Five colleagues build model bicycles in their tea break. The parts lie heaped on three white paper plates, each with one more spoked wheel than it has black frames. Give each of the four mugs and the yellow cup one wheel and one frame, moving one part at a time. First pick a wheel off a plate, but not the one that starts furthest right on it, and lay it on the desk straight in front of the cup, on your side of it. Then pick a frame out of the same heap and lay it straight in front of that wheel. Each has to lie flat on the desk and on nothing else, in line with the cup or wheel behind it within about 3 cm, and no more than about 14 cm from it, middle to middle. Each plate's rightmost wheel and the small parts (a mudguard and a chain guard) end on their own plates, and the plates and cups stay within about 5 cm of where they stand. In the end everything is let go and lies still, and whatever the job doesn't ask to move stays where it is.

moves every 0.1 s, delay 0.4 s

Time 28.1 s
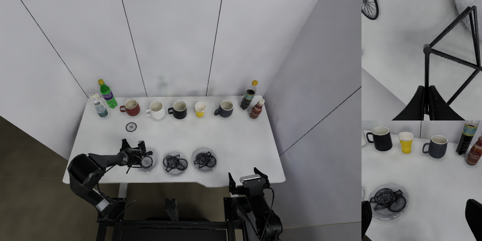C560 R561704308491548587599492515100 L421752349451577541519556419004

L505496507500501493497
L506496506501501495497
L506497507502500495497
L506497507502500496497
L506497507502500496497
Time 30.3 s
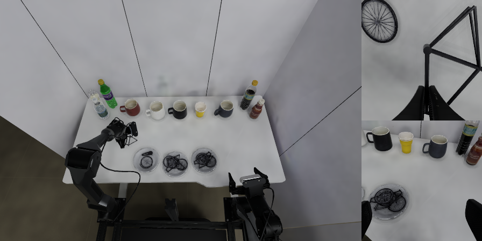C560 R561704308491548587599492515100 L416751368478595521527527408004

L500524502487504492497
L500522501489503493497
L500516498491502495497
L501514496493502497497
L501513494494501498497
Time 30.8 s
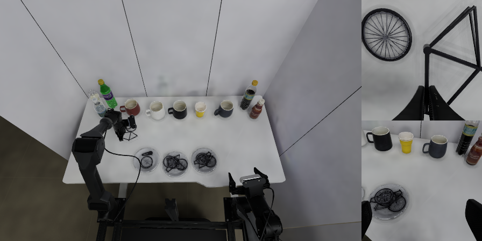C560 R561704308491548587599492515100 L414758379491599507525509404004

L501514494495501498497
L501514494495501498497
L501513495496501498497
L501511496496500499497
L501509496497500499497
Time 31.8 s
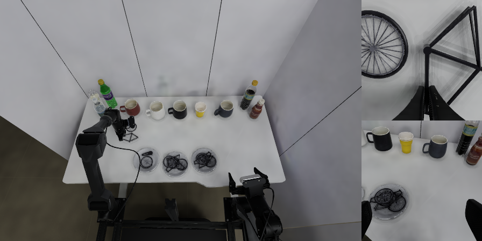C560 R561704308491548587599492515100 L413766380498600498522499403004

L501505496498500500512
L500503497499500500509
L500502498
L500502498
L500501498
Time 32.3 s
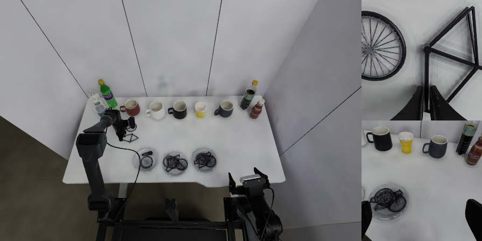C560 R561704308491548587599492515100 L414767380498600497522498403010

L500501498
hold
hold
hold
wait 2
L503490498
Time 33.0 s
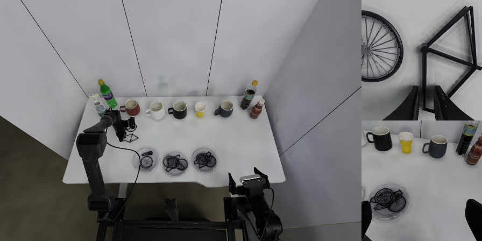C560 R561704308491548587599492515100 L414767379498600497522497403015

L506479496500498500500
L516473490501496499540
L527470484501494499540
L534473481501494498540
L538478479501493498532
L539482477501493498519
L540484476501493498507
L529488484501495499500
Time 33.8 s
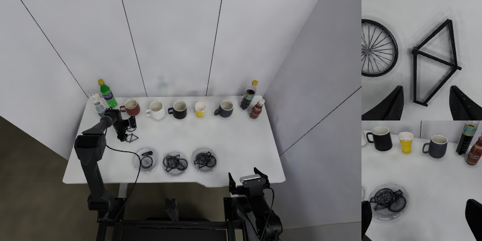C560 R561704308491548587599492515100 L418761377499600498526498404054

L529490486502494499500
L532491484502494499500
L538490480503493498500
L530491487503495498500
L530492487503494498500
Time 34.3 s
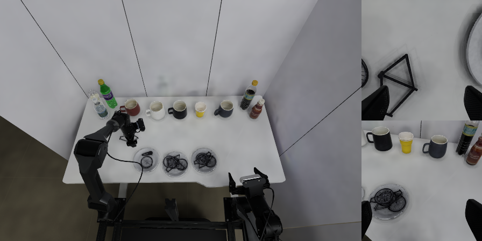C560 R561704308491548587599492515100 L432755368501600497534497406079

L533493485503494498500
L539493481504493498500
L530494487504495498500
L530494487504495498500
L532494485503494499500
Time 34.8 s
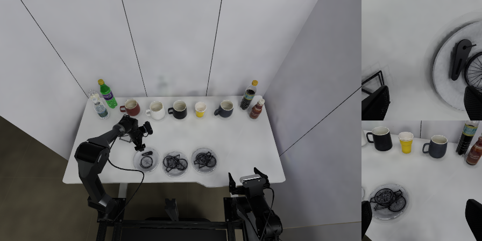C560 R561704308491548587599492515100 L444754360502600498541498409079

L538494481503493498500
L529495487503495499500
L529495487504495499500
L532496486504495499500
L537496483504494498500
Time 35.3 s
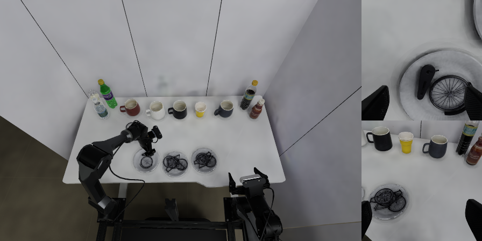C560 R561704308491548587599492515100 L457753352504600500548498412079

L528496488504496498500
L525497489504496498500
L523498491503496498500
L522499491503496499500
L520499492503496499500
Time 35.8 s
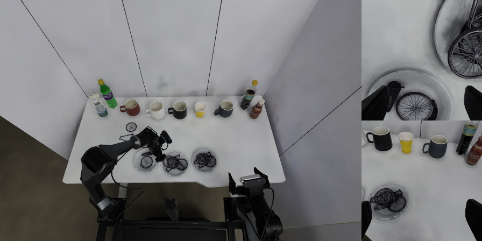C560 R561704308491548587599492515100 L470753345505600502555499417079

L517499495503497499500
L516498498503497498500
L514498500503497498500
L514497500503497498500
L514497500504497498500
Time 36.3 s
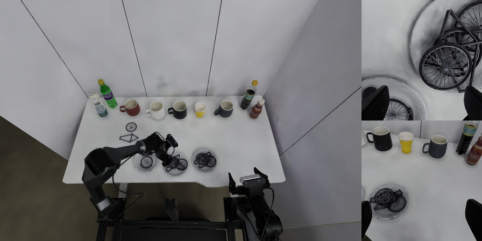C560 R561704308491548587599492515100 L477753340505600504560500420079

L514497500504497498500
L514497501504498498500
L511497502503499498500
L509497503
L507497504
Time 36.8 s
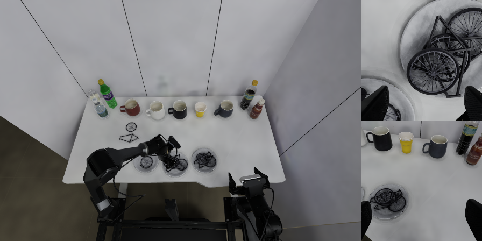C560 R561704308491548587599492515100 L481753338506600506565500424079

L507497504
L507497504
L506497504
L505497504
L503498503
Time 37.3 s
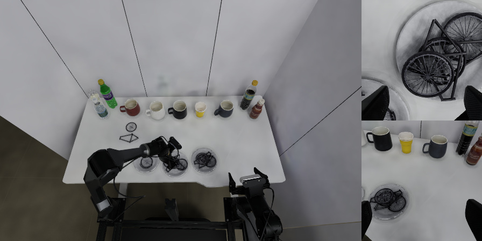C560 R561704308491548587599492515100 L482753337506600507566501425079

L502499501
hold
hold
hold
hold
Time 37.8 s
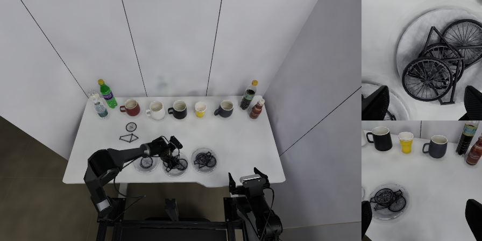C560 R561704308491548587599492515100 L483753338507599508566501425079

L500507499500496500500
L500513498501492500500
L500519499501489501500
L498522498501488501500
L497519498500492502500
L496516498500495501500
L496511498
L496508498
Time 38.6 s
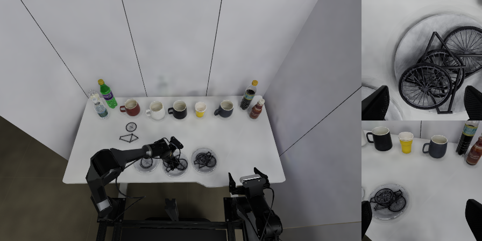C560 R561704308491548587599492515100 L485755338508599511570502429079

L496505498
L496504497
L495504497
L495504497
L495504497
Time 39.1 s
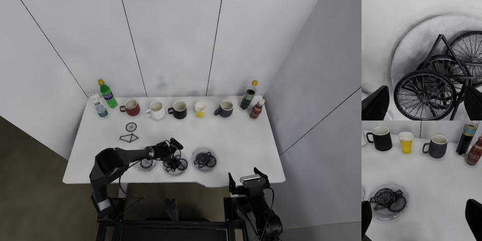C560 R561704308491548587599492515100 L485760339507599512576503435079

L496503498
L498502499499500501482
L499501500500500501482
L499501500500500500490
L499500500500500500495
L499500500500500500495
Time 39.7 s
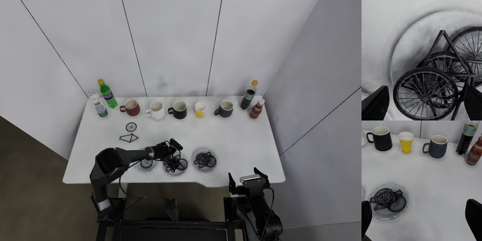C560 R561704308491548587599492515100 L484761338506599512576503435079

L499500500500500500495
L499494500500500500505
L499488500
L499477500
L500466500
L501471501
L503481500
L503490499
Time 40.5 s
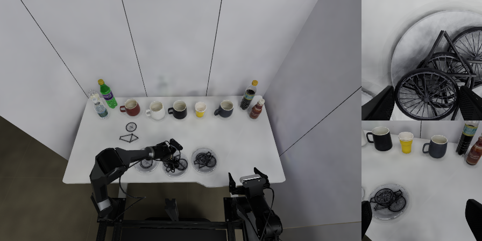C560 R561704308491548587599492515100 L484761338506599512576504435067

L503492500
L504492500
L504492500
L504493500
L503496500
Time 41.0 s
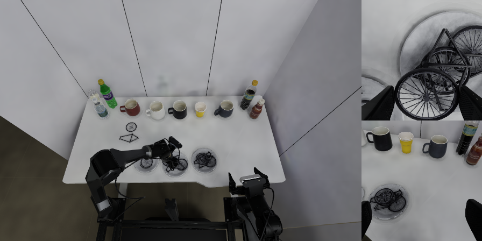C560 R561704308491548587599492515100 L483755338504599512576505435067

L501498499
hold
hold
hold
hold
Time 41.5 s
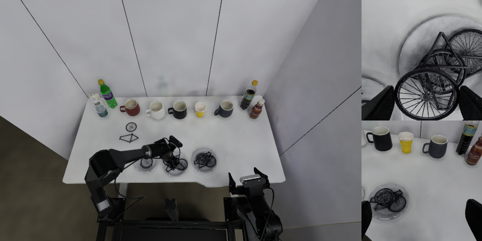C560 R561704308491548587599492515100 L484753339506599512576504435067

L495501512499499501500
L490500523498498502500
L485501535498498502500
L480504540497497502500
L479506542497498502500
L484506530498498502500
L485506529498499502500
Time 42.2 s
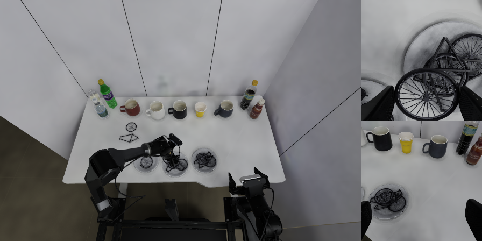C560 R561704308491548587599492515100 L484752341506599512575503434067

L484506532498498502500
L481506539498498502500
L483506531498498502500
L483508531497498502500
L483509533497498502500
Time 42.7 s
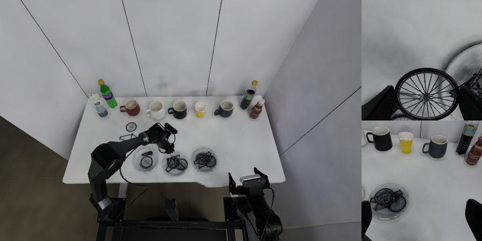C560 R561704308491548587599492515100 L478752355504599510577503437067

L481510539497498502500
L483509530498498502500
L483511530498498502500
L483513532497498502500
L481514536497498502500
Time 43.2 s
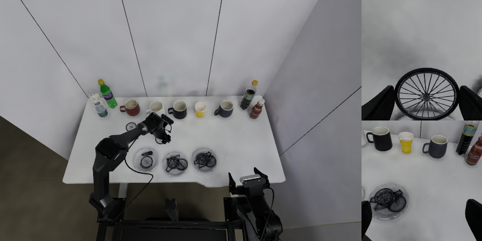C560 R561704308491548587599492515100 L472753371502600508579503438067

L484513527497498501500
L485515522498498501500
L488518518498498502500
L490519516498498502500
L490517514498498502500
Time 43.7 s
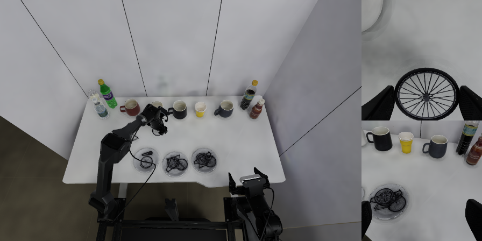C560 R561704308491548587599492515100 L466756385500600507580504440067

L490514511
L492513507
L493513505
L494514504
L494514504
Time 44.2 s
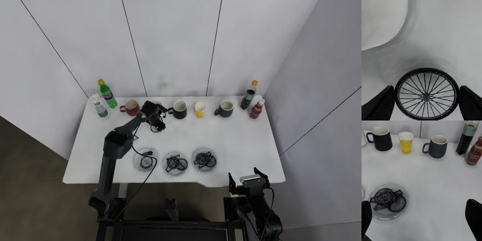C560 R561704308491548587599492515100 L463761392499600505581504442067

L494513504
L494511504
L495510505
L495509505
L496508504
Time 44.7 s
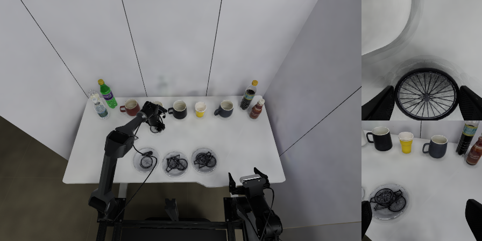C560 R561704308491548587599492515100 L462764392498600503581503442067

L496507504
L496506504
L496506504500499500514
L495506504500499500513
L496505504500499500508
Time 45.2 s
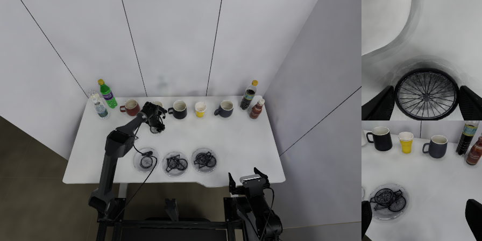C560 R561704308491548587599492515100 L461766392498600503581503442067

L498503503
L500501502
hold
hold
hold
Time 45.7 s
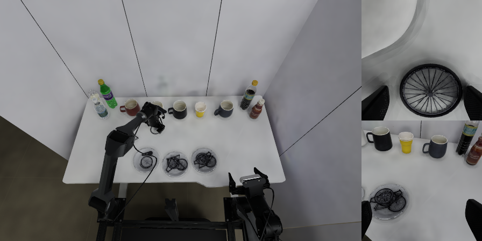C560 R561704308491548587599492515100 L460767393498600502582503442079

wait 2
L502490495
L503479491
L508474479500498500460
L514473467499497499460
L517477459498496499460
L518483456498496499469
L520487456499495498481
L521489456499495498493
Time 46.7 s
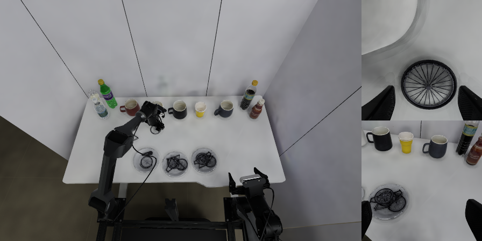C560 R561704308491548587599492515100 L461763391499600504582503443056

L516492467500496498500
L516494467500496498500
L516495464500495498500
L519496457499495498500
L515496466499496498500
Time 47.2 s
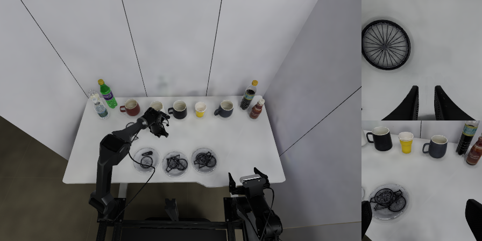C560 R561704308491548587599492515100 L468757375499600502585502447016

L515497466500496498500
L515498463500496498500
L518499458499495498500
L514499467499496499500
L512499471500496499500
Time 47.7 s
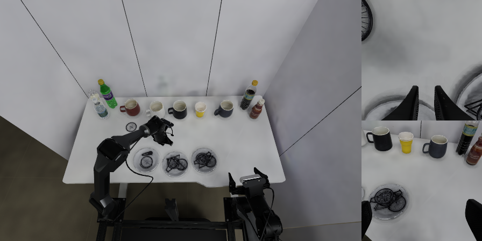C560 R561704308491548587599492515100 L474755362501600502587500451016

L510500473500496499500
L510500473500496499500
L508500477500497499500
L506500481
L504500485500498499500
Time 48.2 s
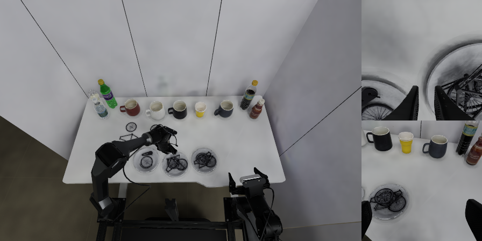C560 R561704308491548587599492515100 L479756350502600501589499455016

L504500486499497499500
L503499487
L503499487499497499500
L503500487
L503500487500497499500
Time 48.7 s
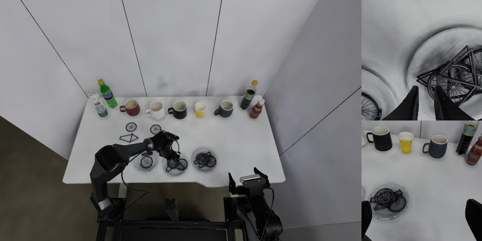C560 R561704308491548587599492515100 L482756343503600502591498458016

L502499489
L501499492
L500499495
L500499495
L499499495
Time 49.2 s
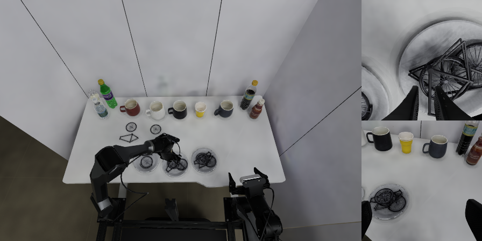C560 R561704308491548587599492515100 L484757340504600501592497461016

L499499495
L499499497
L500499498
hold
hold
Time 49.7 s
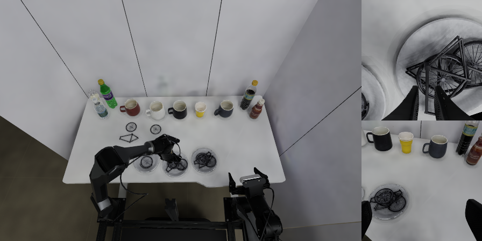C560 R561704308491548587599492515100 L484757339504600501592497461016

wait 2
L500507500504500503500
L501514500508500506500
L501517502508500506500
L499519503506501505500
L498515503502501503500
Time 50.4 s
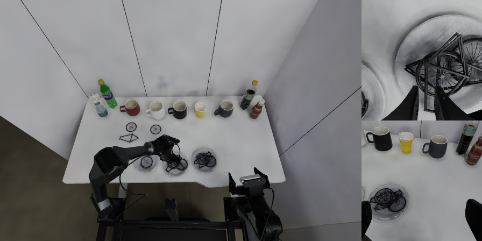C560 R561704308491548587599492515100 L484756338504600502592497462016

L498511502
L498508501
L498507501
L498506501
L497506501
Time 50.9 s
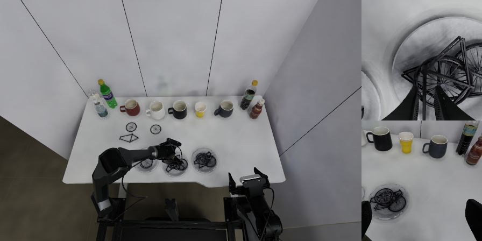C560 R561704308491548587599492515100 L485761338500600509592504462016

L497506501
L497506501
L498504501500500501485
L498502501500500501485
hold
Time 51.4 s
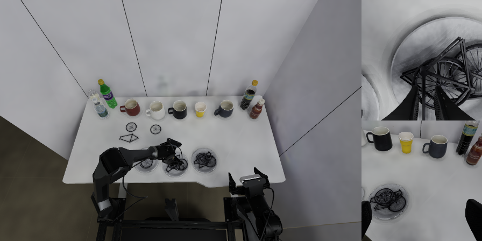C560 R561704308491548587599492515100 L485761338500600509592504462016

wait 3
L499495500
L499488500
L499477500
L501466501
L503470502
L503480501
L503489499
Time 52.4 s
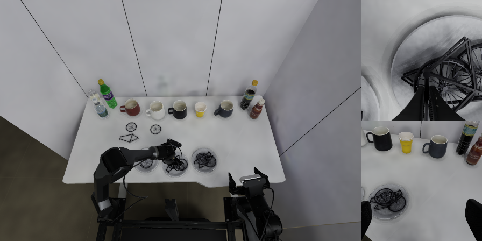C560 R561704308491548587599492515100 L484762338498600509592505461004

L503491499
L503491499
L503491499
L503493499
L503495499
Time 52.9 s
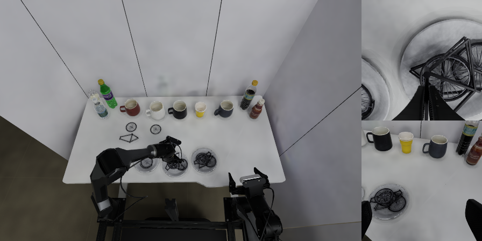C560 R561704308491548587599492515100 L484756339497599510592506462004

L502498499
hold
hold
hold
L495500507500508500497
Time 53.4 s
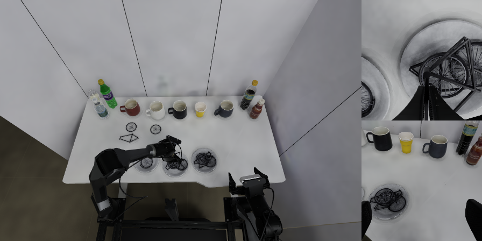C560 R561704308491548587599492515100 L484754339499600510592505462004

L489500515499515501497
L482500527498519501497
L476501535498519501497
L478501531498516501497
L477504531498516502497
L476507532498516503497
L476508531498515503497
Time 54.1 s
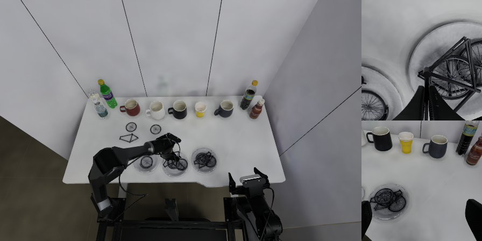C560 R561704308491548587599492515100 L482753343500600509585505448004

L475509532497515502497
L473510533497516502497
L475510531497516502497
L475514531497516503497
L476516529497516503497
